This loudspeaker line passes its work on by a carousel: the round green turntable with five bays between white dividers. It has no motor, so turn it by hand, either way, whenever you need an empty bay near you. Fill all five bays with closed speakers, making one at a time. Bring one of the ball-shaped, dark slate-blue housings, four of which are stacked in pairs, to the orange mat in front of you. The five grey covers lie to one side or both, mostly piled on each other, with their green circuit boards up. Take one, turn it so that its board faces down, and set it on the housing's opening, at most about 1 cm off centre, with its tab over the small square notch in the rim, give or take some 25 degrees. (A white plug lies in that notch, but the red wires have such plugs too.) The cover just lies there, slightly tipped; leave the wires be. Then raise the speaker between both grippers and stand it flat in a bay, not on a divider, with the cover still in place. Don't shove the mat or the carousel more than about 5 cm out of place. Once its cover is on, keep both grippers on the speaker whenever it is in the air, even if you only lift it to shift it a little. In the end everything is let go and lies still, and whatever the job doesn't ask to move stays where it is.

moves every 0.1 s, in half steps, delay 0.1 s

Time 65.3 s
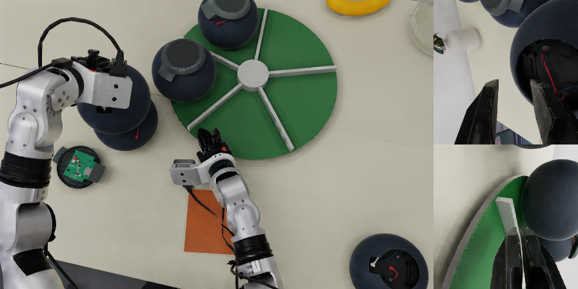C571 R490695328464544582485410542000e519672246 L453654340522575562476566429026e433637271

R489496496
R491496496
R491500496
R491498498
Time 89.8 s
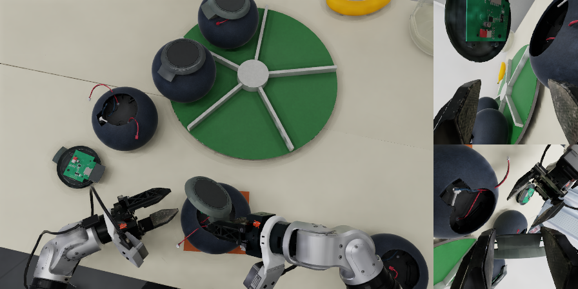C571 R499668275428564527430433475037e560652234 L481679288591506541511592462056e426678229

R524542496559494437490 L485560522487468532493
R524542496553490436490 L484560520489468531491
R526542496549490437490 L484562518491470533494
R519536495535490449490 L489550513494478526495
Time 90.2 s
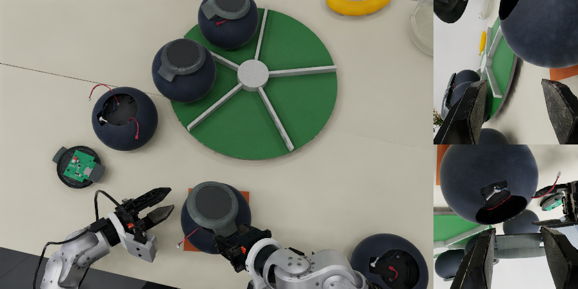C571 R503675274452575546415474454037e560654233 L478690291579526555501590456045e428680224

R516528496528492461490 L492538508496484519500
R510516500515498478490 L497520503498492511500
R507508503508500490490 L498510500
R503504503 L501502498
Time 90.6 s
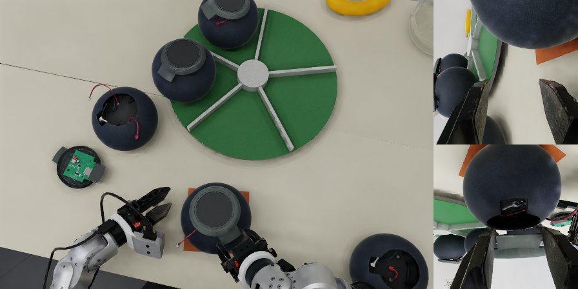C571 R504679273464576554415498447037e559654234 L477696293571536561495589454042e430681222

R503502503
R503502503
R503502503 L501500498
R503502503
hold
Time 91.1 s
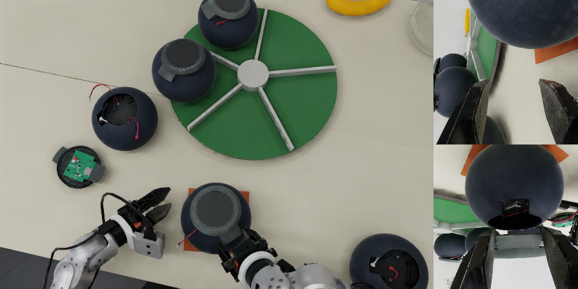C571 R505679273465576555415499447037e559654234 L477696293570536561495588454042e431681222

hold
hold
hold
R500514500
R501526498
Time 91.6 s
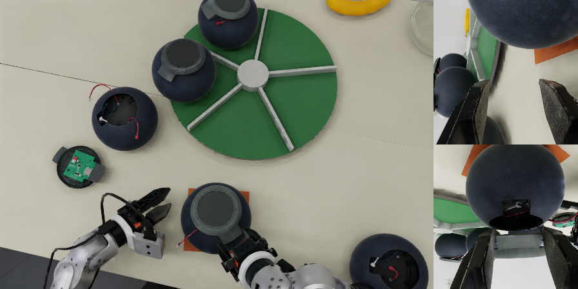C571 R505680273465576556415500448037e559655233 L477696293570536561495588454042e431681222

R501536498
R504534499
R502520501
R503506503
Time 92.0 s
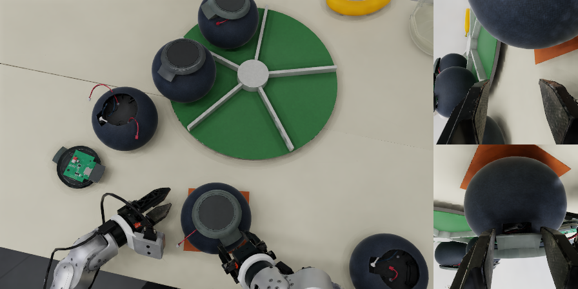C571 R505685272465576555415498448038e559659230 L477696293570536561495589454042e431681222

R502502501501498498519
R502502500500500498519
R502502500500500498514
hold
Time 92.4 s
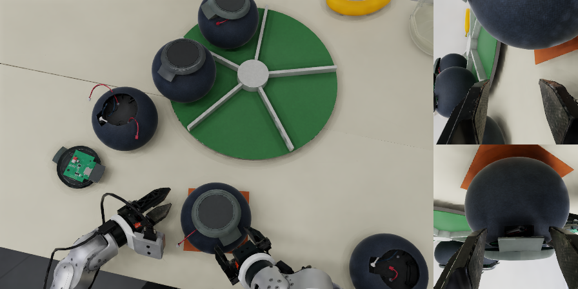C571 R505686273466576556415499448054e558660230 L477696293571536561495589454042e431681222

hold
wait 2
R508478484
R517456469
R522438462499502504500 L502500500
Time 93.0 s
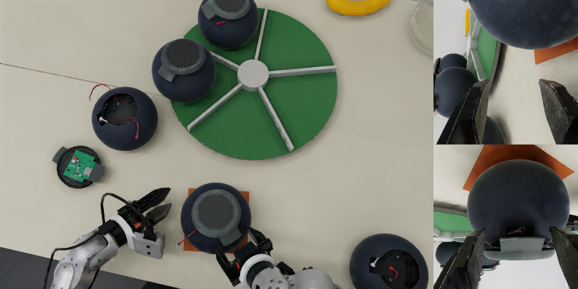C571 R507685271467576555415500448054e559658229 L477696293571536561495589454042e431681222

R520438462498506509500
R522462489494528526500e514498456 L502502500502498501500
R524484513491548541500e500534447 L502506500503496503500
R526500533491564556500 L504508499505494505500
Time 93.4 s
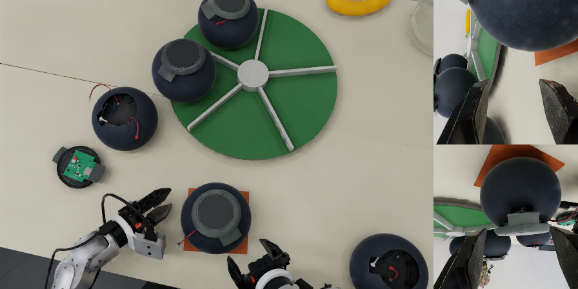C571 R511677267466576556410491456054e564652223 L477696292570535562496589454042e431681222

R537502545494570553500 L504508499505496505500
R538508547497568556500 L504506499505496505500
R537512543499566558500 L504506499505496505500
R534522539500564560495e444570439 L503506497505494505500
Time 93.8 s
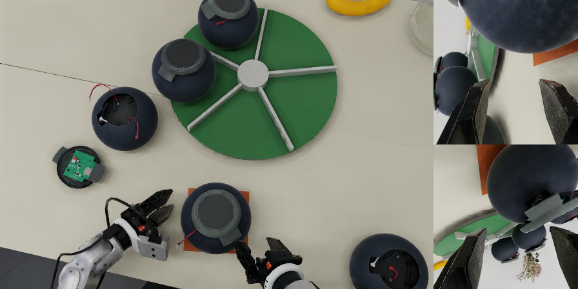C571 R515680272464568564410457495054e559663212 L478697292568535564495590456042e432681220

R532526538502562559495e434568446 L503508497506496507500
R528532532502558561492 L503508497506496507500
R527540528500556562495 L506508499505496505500
R520546524501554566493 L506508499507496504500
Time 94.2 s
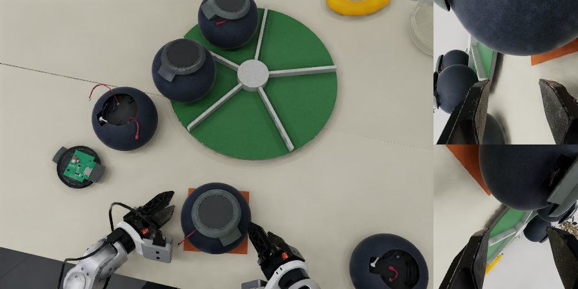C571 R519686277466555576437426525047e548675202 L479698292565535567494591459042e434682218

R516550523502552567495 L505508497507496504500
R507554519504546567500 L503508497507496504500
R500558516506542567500 L503508497505496505500
R496548509504532552500 L503504497505498505500
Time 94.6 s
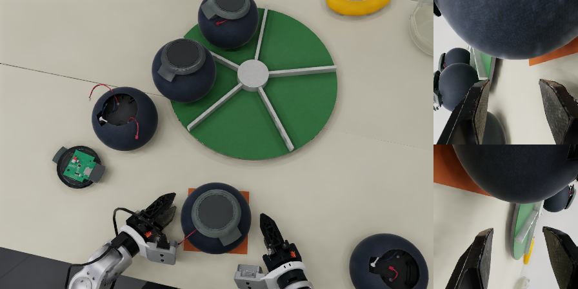C571 R522694281471541587483409537042e535680197 L479699291563533570494592462042e435682217

R493536504503522538500 L503504497
R492518500503510520500 L503502497
R489506498500504510500 L504502499
R489498496
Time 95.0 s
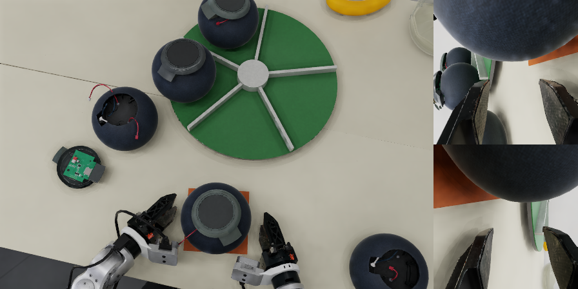C571 R523701283477534591506407537042e528682196 L479700291562533572492593464042e436682216

R489496496
R489494496
R489494496
R491494498
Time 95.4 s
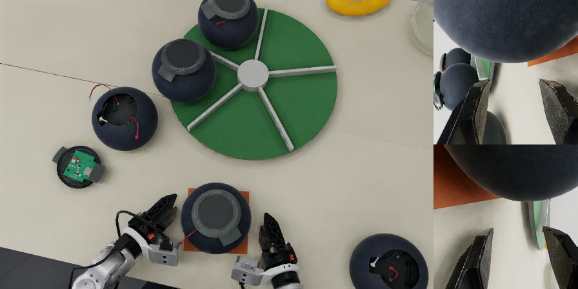C571 R522701282477535591507407537042e528682196 L480700291562533571492593464042e436682216

R494496499
R496496501
hold
hold
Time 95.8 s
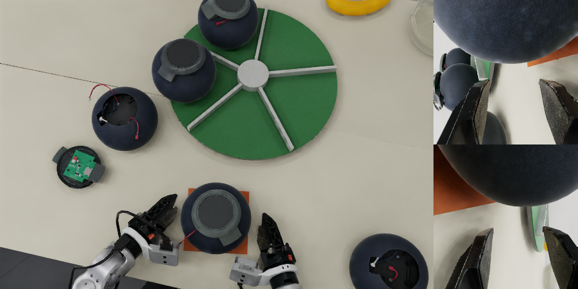C571 R521700282476534591508407537042e527682195 L480700291562533571492593464042e436682216

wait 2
R486500501 L512498497
R474498504 L523498494
R464498504502498500500 L533498490
R462498505 L535498490
R460500505 L535498490
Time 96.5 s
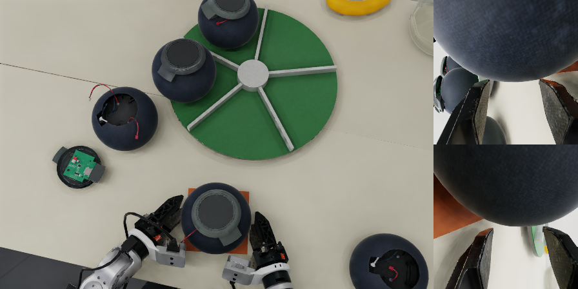C571 R517700283476533591510407536042e525682196 L483699290561533572493593464042e439683215

R458496506 L537498489
R459498501501494498500 L534500486
R463498499500490498500 L531500482500510500500
R462486497500486500500 L530486480500514498500
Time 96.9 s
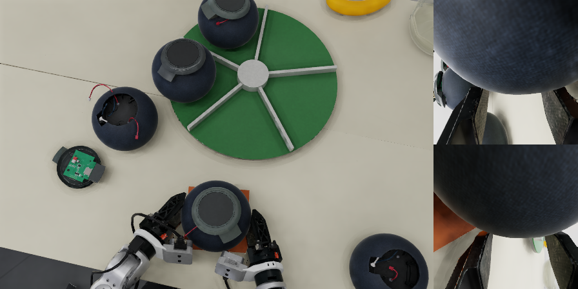C571 R517700284482533593511407535042e521682196 L484699292556533576494593464042e442684215

R462472497500486500500 L530474480500514498500
R463450499502484501500 L530450480499514496500
R463428501506484501500 L531430482503514493500
R466424502507486503500 L531424484504512493500
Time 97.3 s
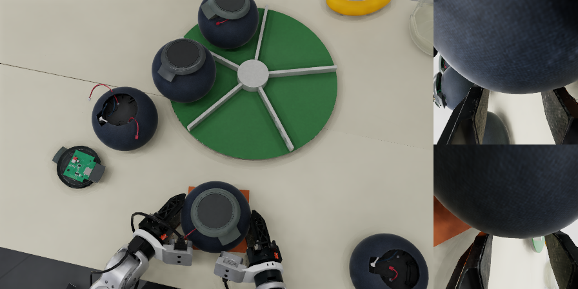C571 R516697283482537591509408539041e521682196 L484697291555537575491592461041e442684215

R466428502509486502500 L534428486506514492500
R466452502507486503500 L532450486504514493500
R466468502509486504500 L532466486504514493500
R464480502507486504500 L532478486504514493500
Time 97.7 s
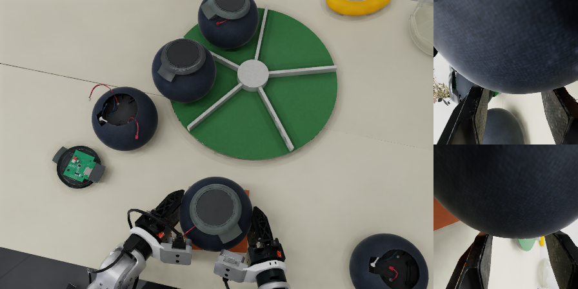C571 R516689283483537591509408539041e520683197 L484689291555537575491592461041e442684216

R466480502509486502500 L532480486506514492500
R466482502509486502500 L534480486506514492500
R466482502509486502500 L532480486506514492500
R466482502509486502500 L532480486506514492500
R466482502509486502500 L534480486506514492500
R469480518509486502500 L537478501506514492500
R473478533509486502500 L541478517506514492500
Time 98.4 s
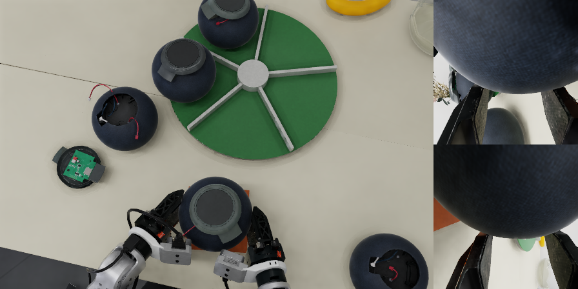C571 R516689284483537591509408539041e521683198 L484689291555537575491592461041e442684217

R482482562507486503500 L550480546504514493500
R486488581505486505500 L554484563503514493500
R493488600505486505500 L559486583503514493500
R494492606503486503500 L562490588501514494500
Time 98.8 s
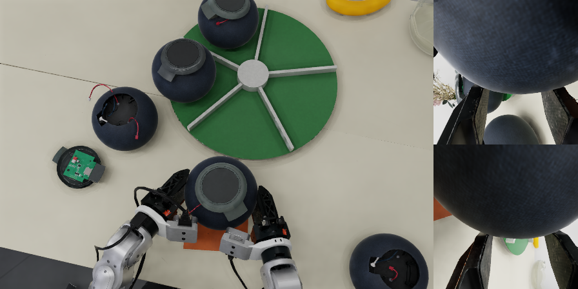C571 R519687295483534592509407536041e524685209 L487687302555535576492593463041e445685228

R497490610503488503500 L563490594501514494500
R498490612503488503500 L561490594501514494500
R498488612503488503500 L561488594501514494500
R498488613503488503500 L561486594503514493500
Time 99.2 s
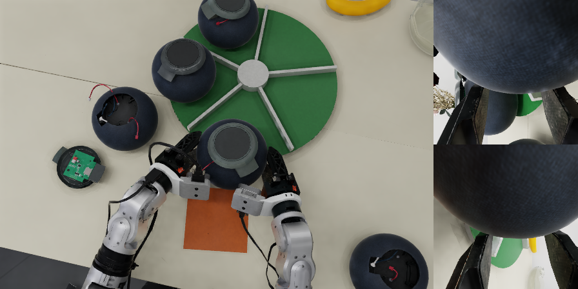C571 R525686314483535592509408537041e529682227 L492686322556535575492592463041e449682246

R494488596505488505500 L558488579503512493500
R490490580505488505500 L554490563503512493500
R481504548505488505500 L545504533503512493500
R475512526507490504500 L537512510505512495500
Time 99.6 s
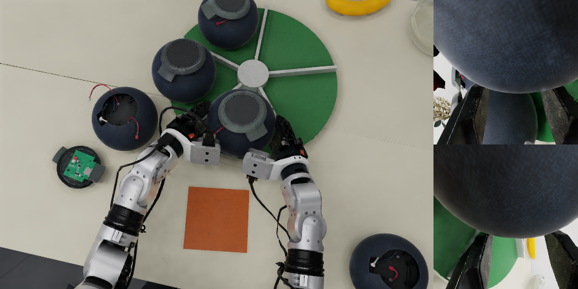C571 R529688329482536591509408538041e533674241 L497688337556536575492592462041e453674260

R470518511507490503500 L535516494505512495500
R470510511511490502500 L534508496507512494500
R469504509506488499500 L534504494505512497500
R471496507504488499500 L535498490501512498500
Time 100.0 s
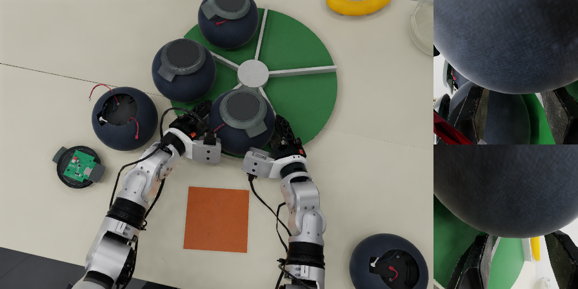C571 R529692331481533592511407536041e534672243 L497692338556533576494593464042e454671262

R492492502501488498500 L513494493500512500500
R512488499501490498500 L494490499500512500500
R523476482500490498500 L476478487500512498500
R533464467 L460466479500508498500
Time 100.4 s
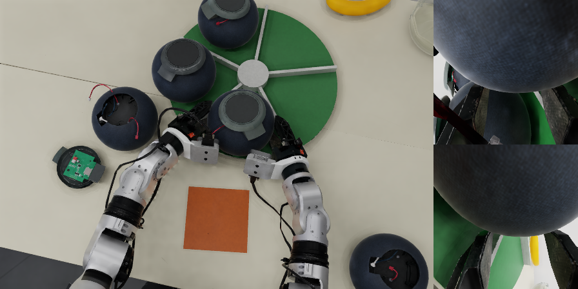C571 R529693330477534591509407536041e535671243 L497693338560533573492593464042e453671262

R535446457 L454446470
R531432456508500500500 L456430471507500496500
R521442475510500500500 L475442481507500496500
R515458494508502498500 L487458499505500497500
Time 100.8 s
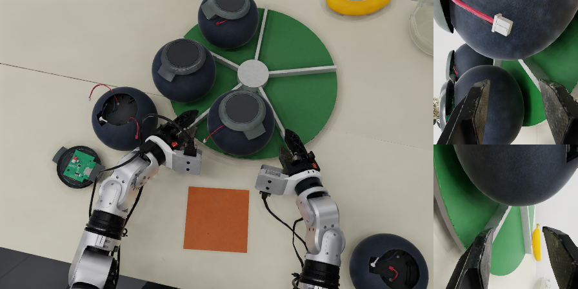C571 R533689321475535590508408538041e538675236 L489689331561535571491592463042e446675257

R510474506506502499500 L496476507
R510482506 L496484507
R508482506 L496484507
R508484506 L496486507
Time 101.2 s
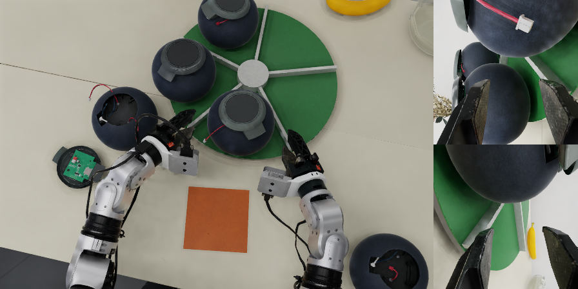C571 R534687321475534591508407537041e538676235 L489687331562534571491593464042e445676256

R505486505 L497488505
R503490503 L499492502
R502496501 L500496502
hold
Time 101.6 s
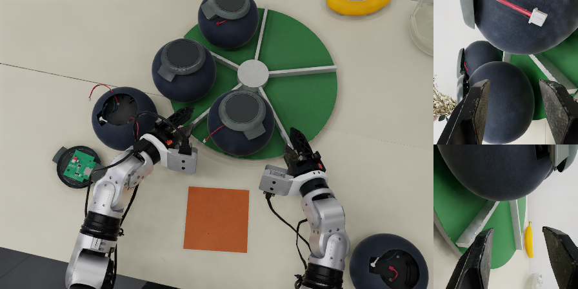C571 R535685321475533591508407536041e538676235 L488685331562533571492593464042e445676256

hold
hold
hold
R510510508496502499495 L477494481500508492500
R518518514491504496495 L456488463501518485500
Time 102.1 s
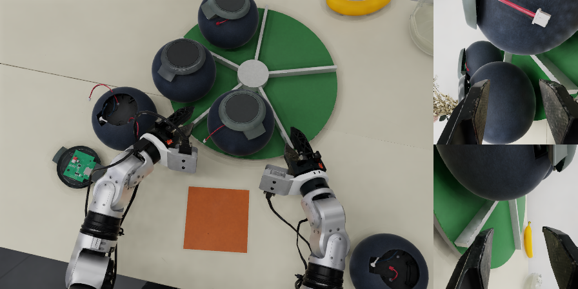C571 R535685322476533591508407535041e538675235 L488685331562533571492593464042e444675256

R530534522486510491472 L423470436494530473500
R537546524483516488474 L411454420483538465500
R540552523487522480473 L402440416466530463500
R541554517490526476486 L401434423453520468500
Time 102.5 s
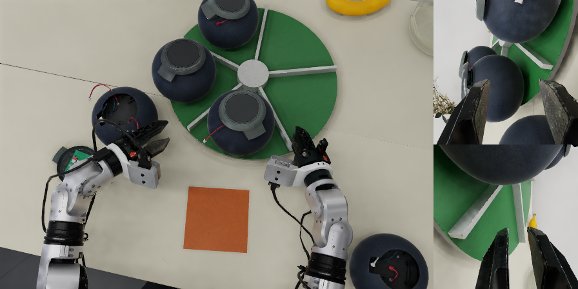C571 R540689326483538591507409540008e539673239 L474682321576529558497591458042e433674252

R529552512495520479500 L430446447460508479500
R515548511498514484500 L455458467472500486500
R505550511498506490500 L482482486484496494500
R498554511 L486492495491496498500
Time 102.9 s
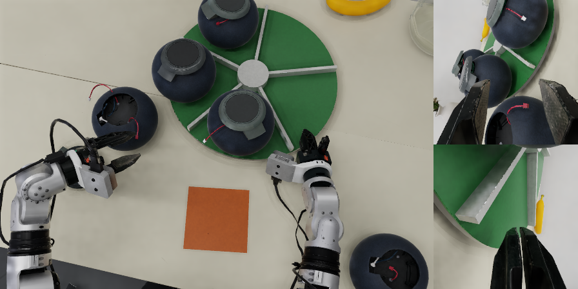C571 R545696328497541591503409541000e538671242 L463673312583531547504580440042e425671248

R497542505 L492500500
R494528499 L490502500
R486514491 L489502505497494503500
R476506487500494498500 L488502509493490504500
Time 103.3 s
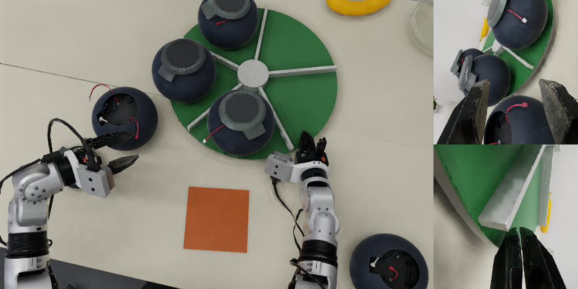C571 R546701329499542591503409542000e537670244 L463673312582532547505578438042e424670248

R456502478500490498500 L485504522486482511500
R442498471500488498500 L481506531479476517500
R414494467501484498500 L477510542475468526495
R387496465500476498500 L475514549472460531495
